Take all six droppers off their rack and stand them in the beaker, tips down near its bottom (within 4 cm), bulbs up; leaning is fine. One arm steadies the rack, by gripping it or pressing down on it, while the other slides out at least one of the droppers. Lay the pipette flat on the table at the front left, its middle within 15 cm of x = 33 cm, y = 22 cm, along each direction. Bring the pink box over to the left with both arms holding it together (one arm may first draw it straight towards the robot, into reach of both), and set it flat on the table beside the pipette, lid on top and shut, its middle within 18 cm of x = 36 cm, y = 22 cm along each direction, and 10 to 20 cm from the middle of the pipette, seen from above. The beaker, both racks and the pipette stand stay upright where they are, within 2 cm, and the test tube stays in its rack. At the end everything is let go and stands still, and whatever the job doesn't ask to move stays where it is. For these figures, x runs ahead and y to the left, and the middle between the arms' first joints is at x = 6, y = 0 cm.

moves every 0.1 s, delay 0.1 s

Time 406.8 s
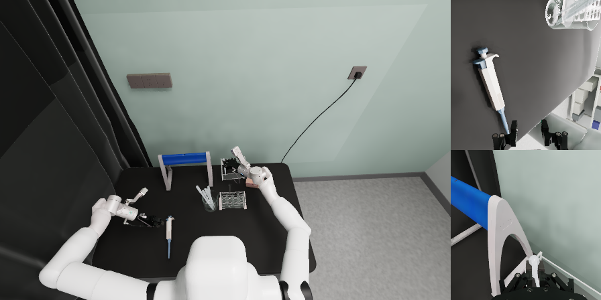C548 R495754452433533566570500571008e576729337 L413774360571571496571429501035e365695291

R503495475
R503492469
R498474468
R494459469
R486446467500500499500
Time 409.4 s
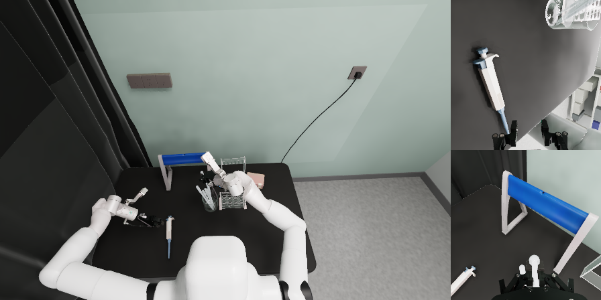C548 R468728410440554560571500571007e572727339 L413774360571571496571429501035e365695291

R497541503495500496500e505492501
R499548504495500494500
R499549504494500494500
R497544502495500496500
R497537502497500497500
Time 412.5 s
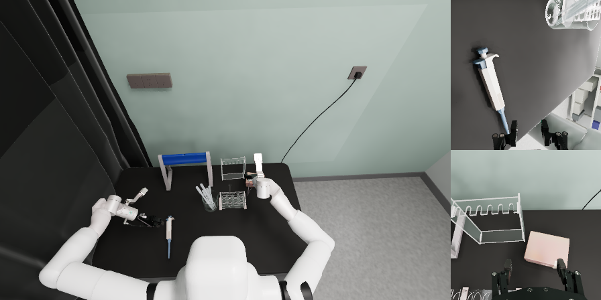C548 R539757430497565576600502503065e596731324 L413774360571571496571429501035e365695291

R520548526495516499500
R513535519496512499500
R508524512497508499500
R504509507499503500500
R501503502
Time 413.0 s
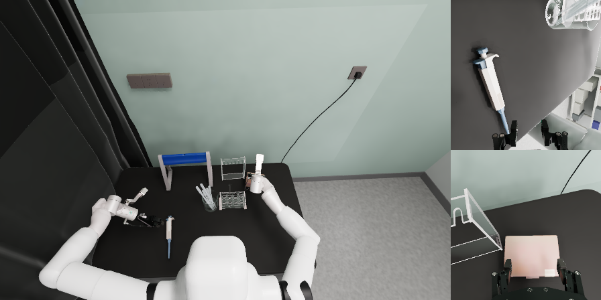C548 R546775439514570570598500481065e585735329 L413774360571571496571429501035e365695291

hold
hold
hold
R502504508
R503508515
R506516529
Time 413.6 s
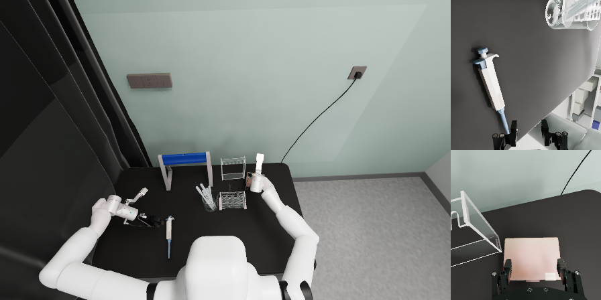C548 R547776442513570570598500481065e583735331 L413774360571571496571429501035e365695291

R507522539
R510525541
R510525540
R507523528
R505521516
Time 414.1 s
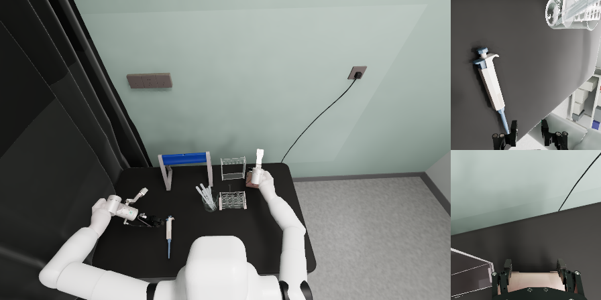C548 R550788460513570570598501482065e569730339 L413774360571571496571429501035e365695291

R503522506
R502522501
R499514493
R497507487
R498503478497496500500 L506500500502502500517
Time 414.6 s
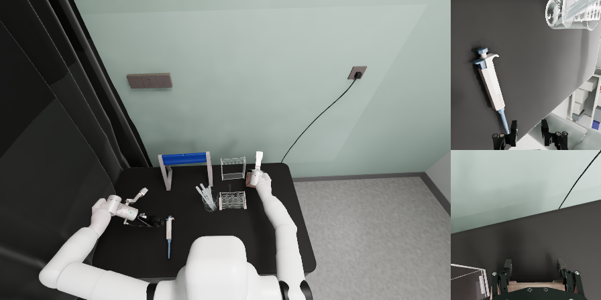C548 R550796462514570570598500481065e561729341 L413774360571571496571429501035e365695291

R499502471495492501500 L513499500504504500517
R501502465494489501500 L526498499509508500511
R501503461494488500500 L536498498512511500500
R502503458494490500500 L547496496515515499500
R502503456495492500500 L554497496517518499500
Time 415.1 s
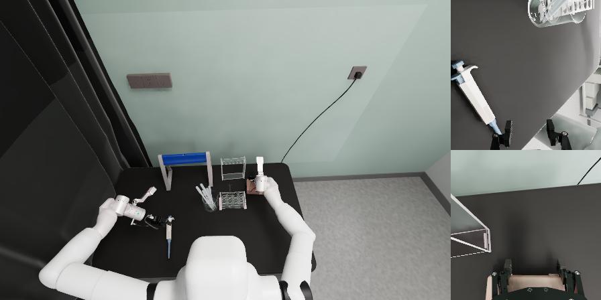C548 R549796446503576565600499497065e582734332 L424774360570572497570431482051e365695291

R503502453496495500500e531513469 L558497495518519499500
R503502450497498500500e528514467 L558497495518519499500
R502503448497499501500 L558497494518519499500
R502503448 L558498494519519499500
R503502449498500500500 L559499494519519499500
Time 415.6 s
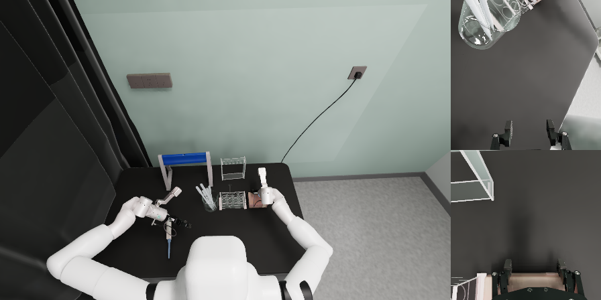C548 R550796424499580560600500503065e596738319 L449773360569572499559442443051e367694296

R502503447497500500500 L559499494518519499500
R503502448 L561502493518519499500
R503502449497500500500 L563505493518519499500e521510536
R503502448497500500500 L565510492517518499500e527514539
R503501449498499500500 L566512492516517499500
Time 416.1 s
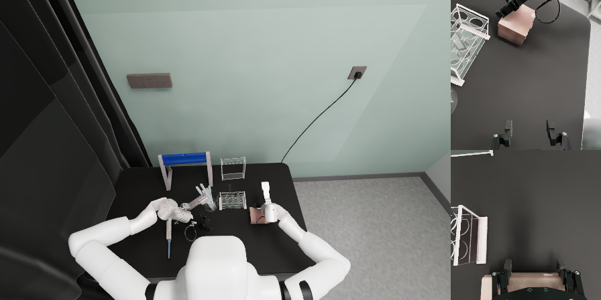C548 R552796397499582557600500502065e609735303 L482774359570572502532471410051e376696313

R503502449497499499500 L564520491514516500500
R503502450497500499500e516485474 L562526493513514499500
R502501461 L555529493510511499500e542526531
R502502470 L550529493508510500500e541528525
R502501485 L537521495506507500500
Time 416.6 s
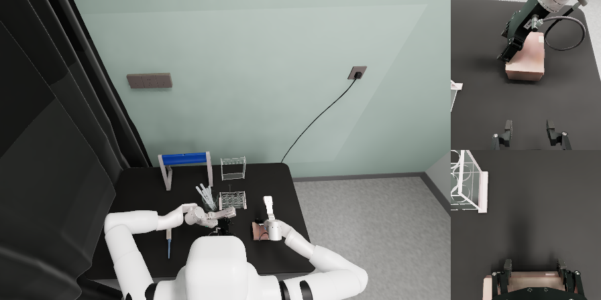C548 R553796375499584555600500503065e617729291 L511786357570571502509495401051e394704331

R501501494 L526514496504505499500
L512506499
L504503499
hold
hold
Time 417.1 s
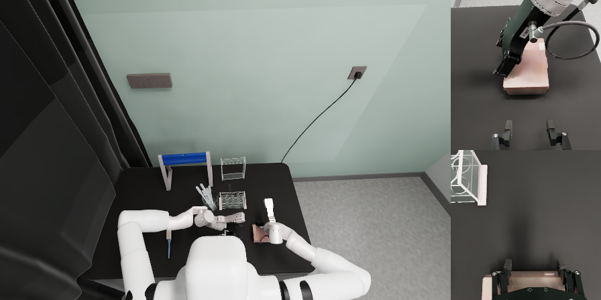C548 R553796372499584554600500503065e618726290 L520790356571570502503499400051e403709336

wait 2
R500492503
R499484506
R502474509501495500486
R505470510501491501486
R514479505502483501490
R518489499503477501500
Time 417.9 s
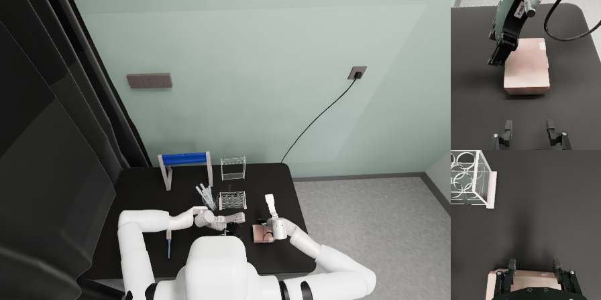C548 R553788374491584553599502514053e620720288 L520791356571570502503499400051e403709336

R527499491502474500500
R527501490502472500500
R527503488501471500500
R526505488501471501500
R524507488501471501500 L504503501
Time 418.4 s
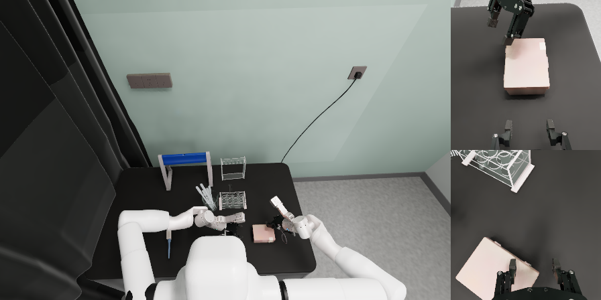C548 R562786371462580546579503561052e624700279 L520791356571570502503499400051e403709336

R521510488501472501500 L507506501
R516513489502472501500 L510508501
R512514489502472502500 L510508501
R508515489502472503500 L511508501
R506517490502473502500 L511508501
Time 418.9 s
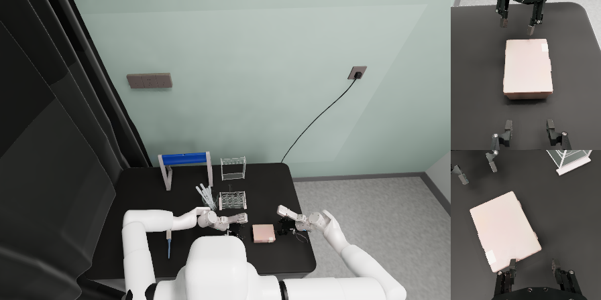C548 R569792363441578520535502594052e624703280 L524794357571570502503499400051e407712337

R504514493502478502500 L511509501
R502511496502482502500 L511509501
R502507499502487502500 L510508501
R500504501502492502500 L509507501500501500500
R500501502501496501500 L505504501
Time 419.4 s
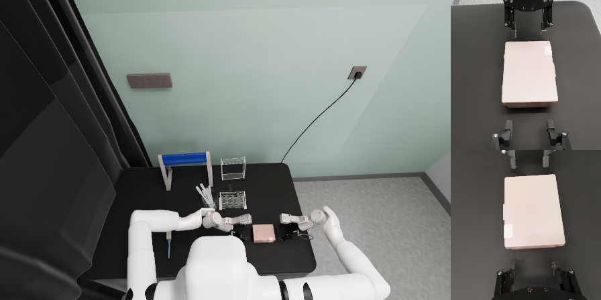C548 R571798358435576500501500600052e622715285 L529798357571570501503500400051e412715339

L502501500
R499500502
hold
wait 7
L503505500
L507509499
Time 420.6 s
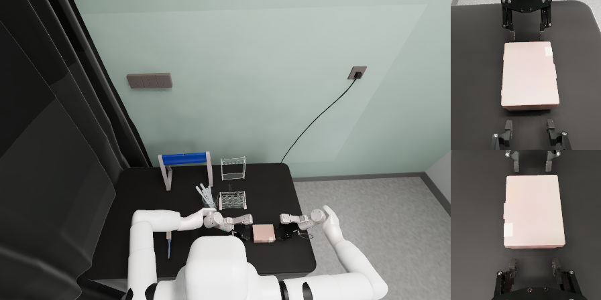C548 R571798359435576499498500600052e622716286 L530799358571570501502500400051e413715339

R496506500 L509512498
R491513501 L510513498
R488513499 L509509498
R488509498 L508505498
R489504498 L507502500
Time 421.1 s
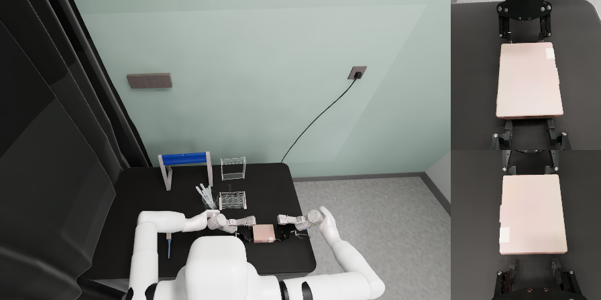C548 R568802359435576500499499600052e621719287 L534803357571570501502499400051e418719339

R489502499 L506501500
R493495499 L504494500
R494488499 L504486499
R494480499 L505478500
R495476500 L505474501
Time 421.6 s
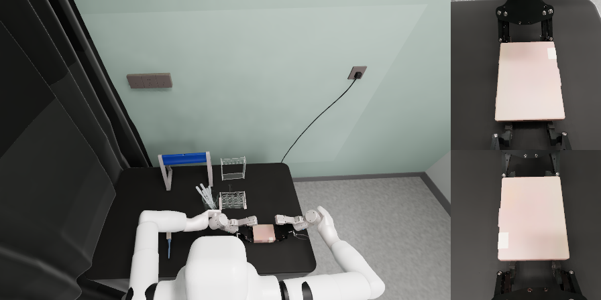C548 R566802359436577499499500600052e621719287 L535803357570572501502499400051e419718340

R494478500 L505475501
R494480500 L504478501
R494487500 L505484501
R494493500 L505490501
R494496500 L504494500
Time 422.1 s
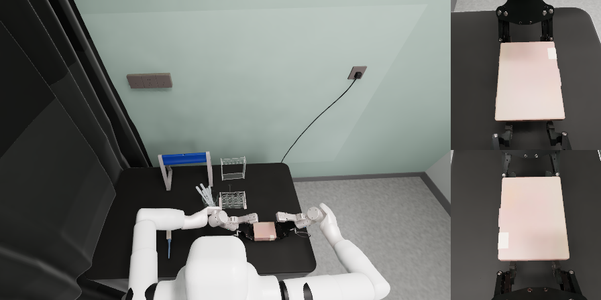C548 R567794359436577500499500600052e622714286 L535795357570572501502499400051e417714340

R494497499 L504494500
R494497500 L504494500
R494497500 L504494501
R494497500e500496502 L504494501
R494497500e500496502 L504494501
R495496499 L505494500
R495496499 L505494500
R495497499 L505494500
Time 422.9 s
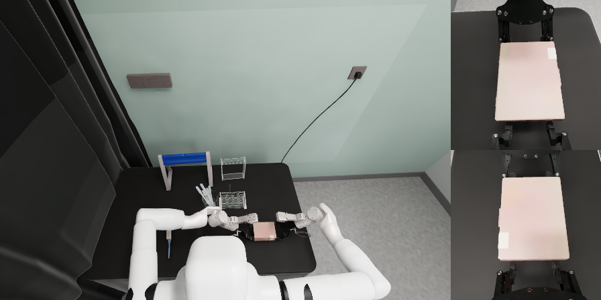C548 R566794359436577499499500600052e622713286 L535795357570572501502499400051e417714340

R494497500 L505494500
R494498500 L505494500
R486498499 L497494500
R478498499 L489494500
R462497498 L472495499
R450497497 L461495499
R442497497 L453496498
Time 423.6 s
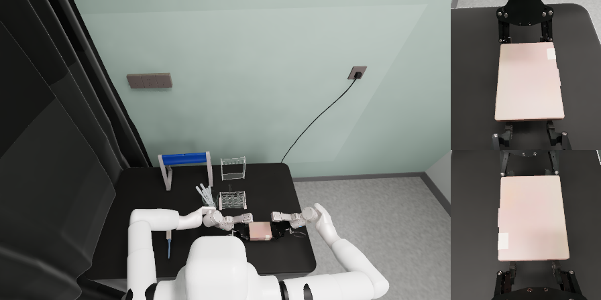C548 R561794359436577500500500600052e622714287 L529795357570571501502499400051e412713339

R440496497 L451496498
R440496497 L450496498
R440495497 L450496498e459496473
R440495497 L451496498e461497470
R440496497 L451496498
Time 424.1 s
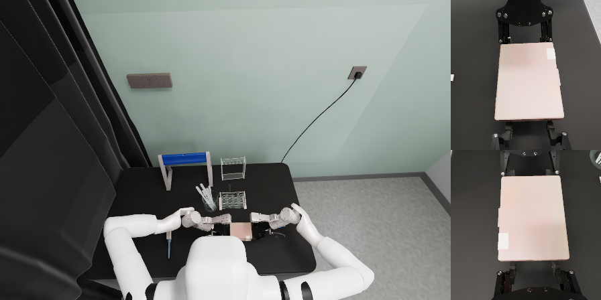C548 R532794358436577500500500600052e617724294 L500795356570572501502500400051e390708327

R440496496 L451496498
R440495496 L451496498
R440494496 L451496498
R440494496 L451496498
R440494496 L451496498
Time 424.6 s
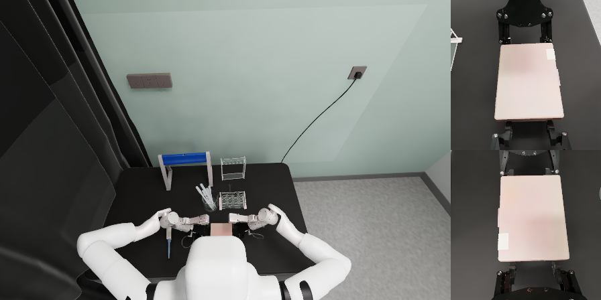C548 R508794357436577500500500600052e609735304 L477795356570571501502499400051e376705313

R440494497 L451496499e481500465
R442495497 L453497499e484502467
R444496497 L455498499
R456500497 L466503498
R467505497 L477507499
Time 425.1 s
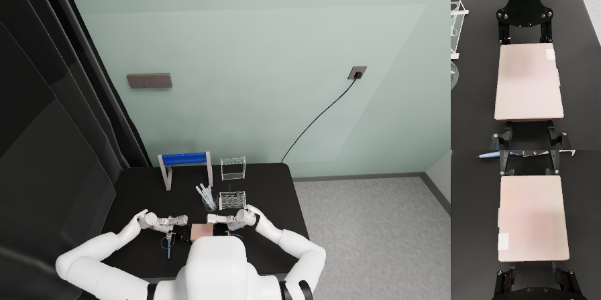C548 R480795357436577500500500600052e591746316 L449795355570571501502499400051e367704297

R480510496 L491512498
R488514496 L499516498
R493515496 L504516498
R494513495 L505514497
R495506495 L506507497
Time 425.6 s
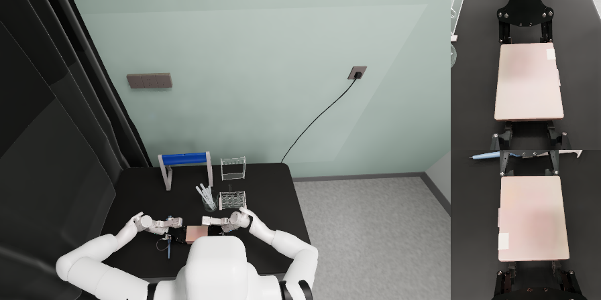C548 R474802357436577500499499600052e586749317 L443802355570571502503499400051e367705297

R495500496 L506501498
R495497497 L506498499
R495497496 L506498499
R495497496 L506497498
R495497496 L506497498
R495497496 L506497498
R495497496 L506497498
R495497496 L506497498
R495497496 L506497498
R495497496 L506497498
R495497496 L506497498
R495497496 L506497498
R501497496 L500497498
R507497496 L494497498
R511492497 L489492499
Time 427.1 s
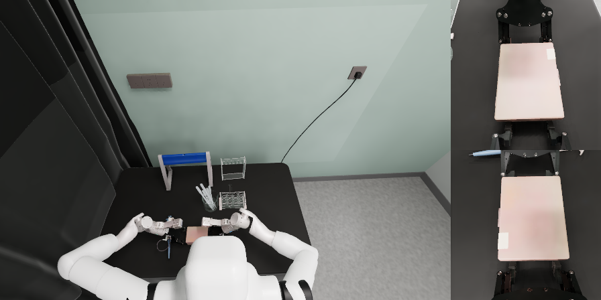C548 R475803356435576500498499600052e586749316 L443803354571571501502499400051e368706297

R515488500 L485488501
R516473501500500500519 L484473502500499500520
R517460502500500500519 L483460502501499500520
R517452503501500500513 L483453504502499500514
R518452503 L483452504
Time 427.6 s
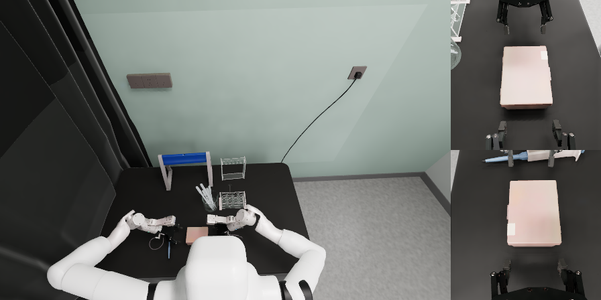C548 R481793355435576498498501600067e592745316 L436794353571571500502498400067e365703291

R514463502 L487462504
R510474502 L491473504
R506488501 L495487502
R503495501 L498495502
hold
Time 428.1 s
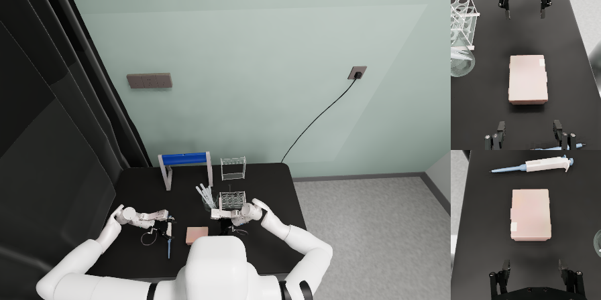C548 R487778356435576499498499600070e597739317 L431779354571571501502499400070e363701282

hold
hold
hold
hold
hold
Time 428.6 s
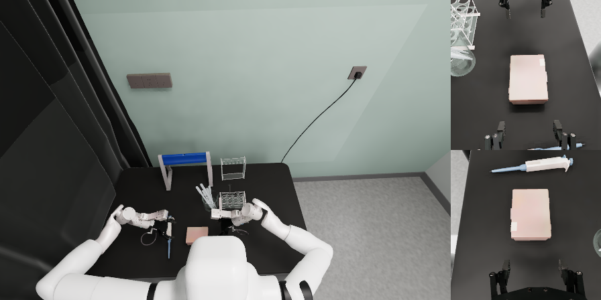C548 R487778356435576499498499600070e597739317 L431778354571571501502499400070e363701282

hold
hold
hold
hold
hold
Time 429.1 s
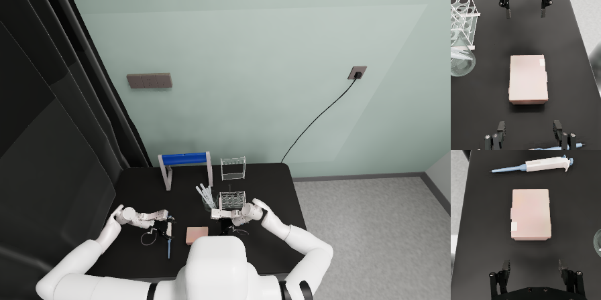C548 R487778356435576499498499600070e597739316 L431778354571571501502499400070e363701282

hold
hold
hold
